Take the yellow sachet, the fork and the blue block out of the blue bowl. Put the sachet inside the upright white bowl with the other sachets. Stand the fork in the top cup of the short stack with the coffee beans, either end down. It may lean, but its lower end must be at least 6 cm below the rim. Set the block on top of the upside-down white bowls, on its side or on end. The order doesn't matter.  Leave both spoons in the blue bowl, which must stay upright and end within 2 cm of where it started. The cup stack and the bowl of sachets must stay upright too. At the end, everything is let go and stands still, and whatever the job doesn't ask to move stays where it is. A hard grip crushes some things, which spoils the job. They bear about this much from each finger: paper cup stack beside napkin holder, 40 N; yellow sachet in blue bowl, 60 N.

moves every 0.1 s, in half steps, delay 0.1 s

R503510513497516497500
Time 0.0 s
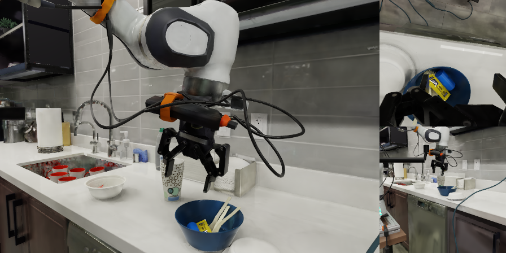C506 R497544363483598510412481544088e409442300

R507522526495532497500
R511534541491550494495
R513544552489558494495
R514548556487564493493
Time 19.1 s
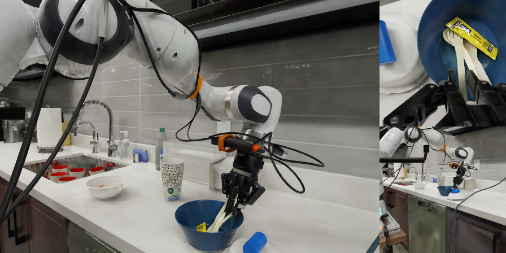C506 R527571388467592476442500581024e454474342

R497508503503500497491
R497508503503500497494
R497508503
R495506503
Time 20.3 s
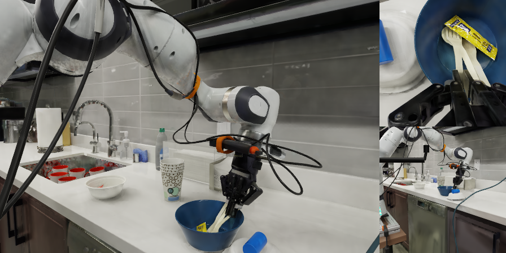C506 R527572389469592478442500581009e453472342

R502502500500502500491
R502502500500502500491
R502502502500502500491
hold
hold
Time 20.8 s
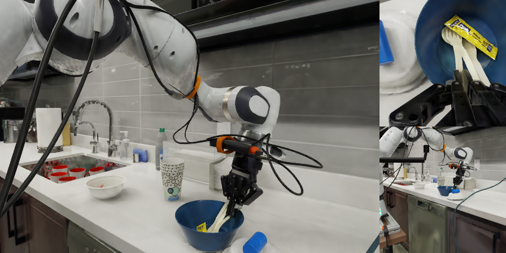C506 R527572389469592478442500582008e453472342

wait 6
R511486506
R520470513
R521440515
R518414512
R508384512
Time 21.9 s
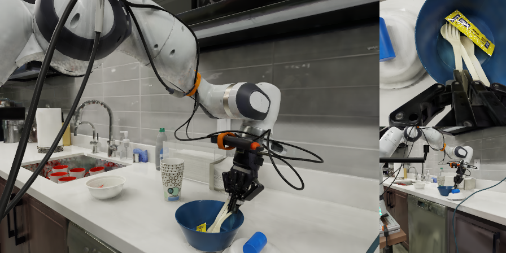C506 R529567390470593479442500582008e453472342

R499364512
R475358538506500493492
R454360562514500483492
R425372590521498472492
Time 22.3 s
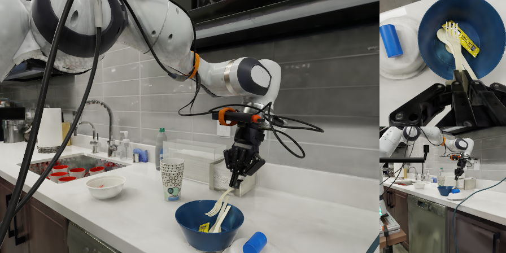C506 R529549396473595482443500582008e449469341

R403384608524498464492
R387398612527500461492
R379408611527500459492
R381414603527500459492
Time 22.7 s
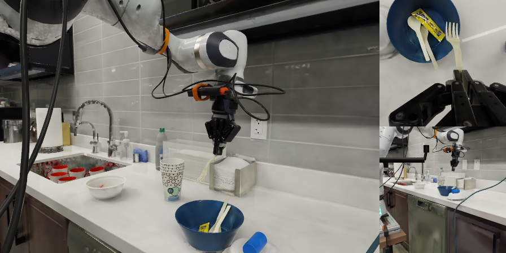C506 R516532417492600496443499582008e435458338

R387416596526498457492
R391418595526498455492
R395420596529498453492
R397442596526498455492
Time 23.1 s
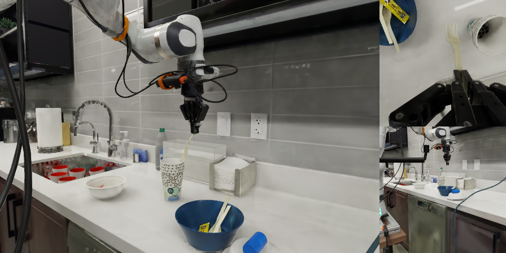C506 R501519437514598512443498582008e422450331

R401466595524498458492
R420494575518498465492
R440514559515498470492
R469514528508498481492
